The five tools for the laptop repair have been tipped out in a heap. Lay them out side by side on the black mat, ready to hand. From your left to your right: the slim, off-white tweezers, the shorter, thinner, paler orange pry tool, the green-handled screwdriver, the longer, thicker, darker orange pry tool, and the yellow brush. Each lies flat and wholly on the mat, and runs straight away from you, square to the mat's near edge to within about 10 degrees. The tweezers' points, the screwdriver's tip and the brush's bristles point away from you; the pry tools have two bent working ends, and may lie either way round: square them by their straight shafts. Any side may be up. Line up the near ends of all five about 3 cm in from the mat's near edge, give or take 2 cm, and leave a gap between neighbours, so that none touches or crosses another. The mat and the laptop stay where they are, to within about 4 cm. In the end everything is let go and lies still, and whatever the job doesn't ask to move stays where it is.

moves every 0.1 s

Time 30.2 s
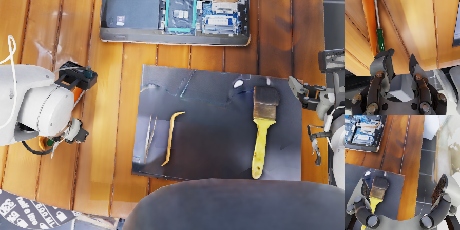C576 R573701323493556583599497510121e578699200 L444722295501600500591499459025e408594266

L455502499e474501481
L471504498e482504488
L488502500
L496500501
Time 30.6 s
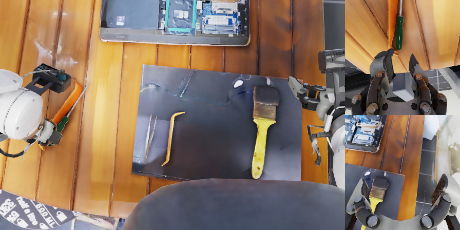C576 R573701323493556583599497510121e578699200 L434723294500600500591500459025e402595262

hold
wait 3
L499506501500503500500
L498512501500505500500
L497524500500507501500
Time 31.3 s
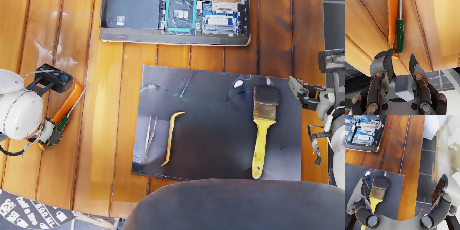C576 R573701323493556583599497510121e578699200 L434726295500600501589500455025e403597263

L497532500500508501500
L498527497499505501500
L499518497
L500510499
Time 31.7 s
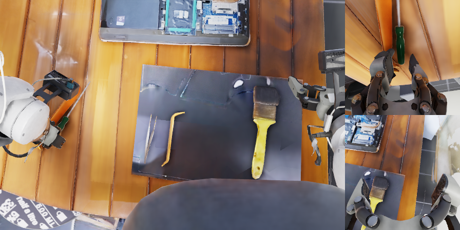C576 R573701323493556583599497510121e578699200 L433735295500600500586501450025e405602268

L500507499
L500504500500500500474
L500502500500500500474
L500501500500500500485
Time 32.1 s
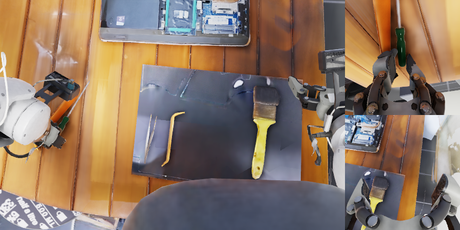C576 R573701323493556583599497510121e578699200 L433736295500600501586501450015e405603268

L500501499500500500485
L500501499500500500485
L500494499
L500487499
L500475500
L500467500
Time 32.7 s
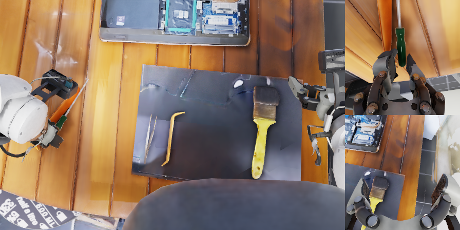C576 R573701323493556583599497510121e578699200 L433729295499600500586501450015e404599266

L501471501
L501478502
L500489500
L500496500e495500496
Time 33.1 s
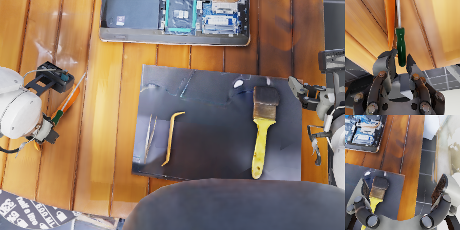C576 R573701323493556583599497510121e578699200 L433722296499600501586501450015e403594262

L500499498
hold
hold
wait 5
L509498499
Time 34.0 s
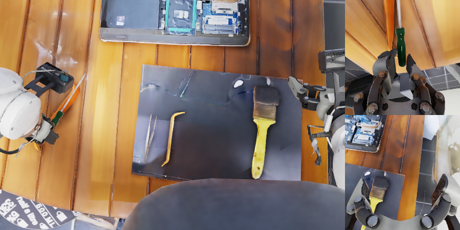C576 R573701323493556583599497510121e578699200 L434722295500600501587501450015e402594262

L517497497500499500490
L538498492499497500490
L553500489499494500490
L565500487500494499490
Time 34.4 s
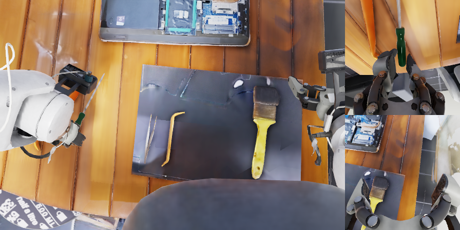C576 R573701323493556583599497510121e578699200 L449721293499600501590502457015e408595267

L567501486500493499490
L569501485499493498490
L568502485499493498490
L567502487499492499490
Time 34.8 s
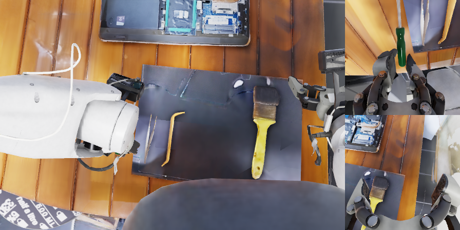C576 R573701323493556583599497510121e578699200 L475721288499600501595501469015e420602276

L568501486499492499490
L569503486500492499490
L569506486500493499490
L557521488499494499490e552523511
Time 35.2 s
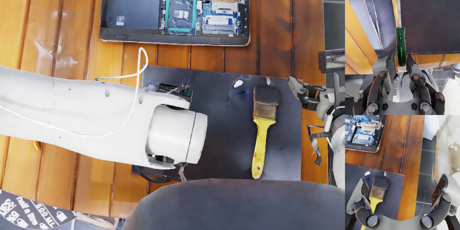C576 R573701323493556583599497510121e578699200 L498722284499600502598501480015e434612283

L544533490499495499490e550521506
L518532496
L506524497
L500516500e515497499
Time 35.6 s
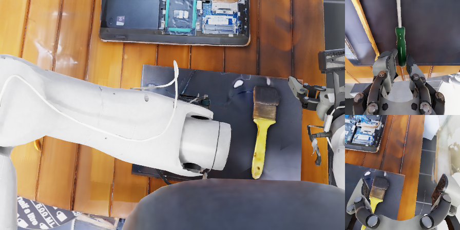C576 R573701323493556583599497510121e578699200 L510733282500600500599500484015e448619284

L500510499e518490498
L498504503501501501514
L499502503501500500512
L501501501500500500510
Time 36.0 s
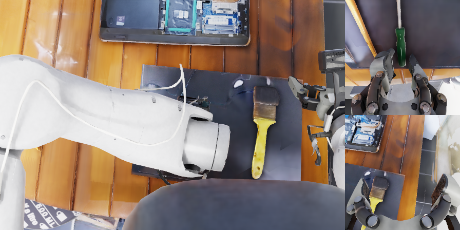C576 R573701323493556583599497510121e578699200 L509735282500600501599500484025e452616284

hold
hold
hold
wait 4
L500493500
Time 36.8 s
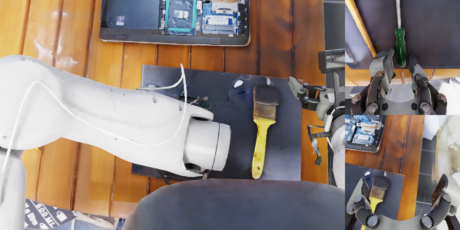C576 R573701323493556583599497510121e578699200 L509735282500600500599500484025e452615284

L500485500
L490471504500502500500e497463494
L480462507501504500500e491450489
L460471518502507501510
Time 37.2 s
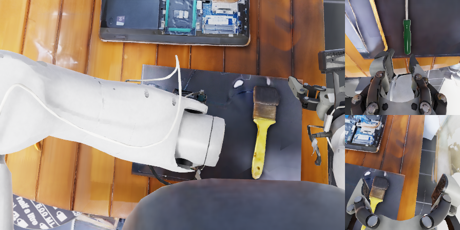C576 R573701323493556583599497510121e578699200 L504724283500600500598500479027e449604281

L448484521501509500510
L439493522500509501507
L440496520500509501500
L440499521500509501500
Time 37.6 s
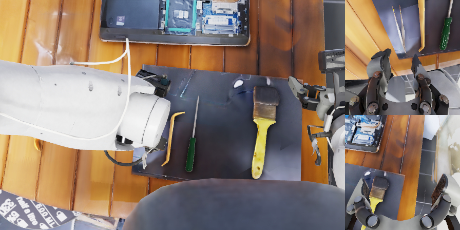C576 R573701323493556583599497510121e578699200 L482722292501600500593499464035e437594277

L440499520500510501500
L440499520501510501500
L441499520500510501500
L441499520500509501500
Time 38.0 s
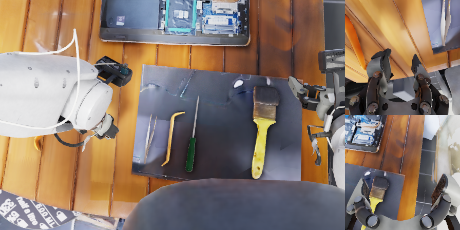C576 R573701323493556583599497510121e578699200 L459722299501600500586499449035e427591273

L440499523501508501500e471499489
L443500520501506501500e472503491
L448501519500505500500
L463503514500503500500
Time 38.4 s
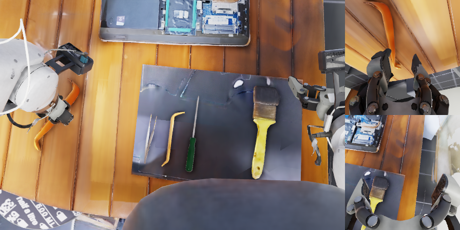C576 R573701323493556583599497510121e578699200 L438722307500600500580500441035e418591270

L475504510501501501500
L490504502
L496501501
L500500500
